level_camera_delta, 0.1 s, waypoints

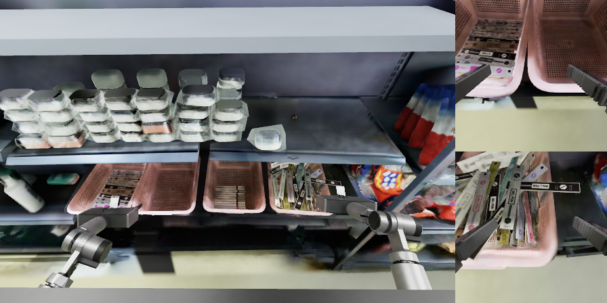R 393 727 483, 6 70 71, 100 0 -8, 92. L -396 746 455, -2 68 73, 100 1 1, 92. Base. Camera 871, 0 70 71, 100 0 0

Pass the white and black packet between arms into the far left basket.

R500500499500500500500 L500500500500500500500 B510502500
